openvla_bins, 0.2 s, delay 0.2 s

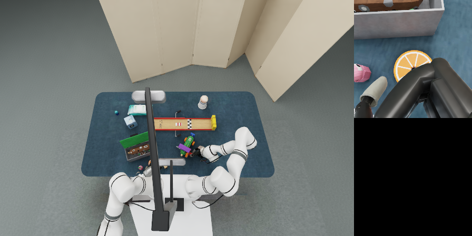R 104 273 1213, -90 20 39, 35 -19 92, 22, tips -17 97 116, -34 121 143, -32 80 87, -42 81 67, -56 83 55. L -174 346 1179, -13 -8 99, 96 -26 11, 81, tips -1 79 135, 10 153 145, 18 80 84, 35 78 77, 50 82 63. Camera 1260, -2 -43 -90

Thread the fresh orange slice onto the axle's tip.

128 128 128 128 128 128 9 128 128 128 128 128 128 128 128 128 128 128 128 128 128 128 126 127 141 128 129 128 218 128 128 128 128 128 128 128 128 128 128 128 128 128 128 128
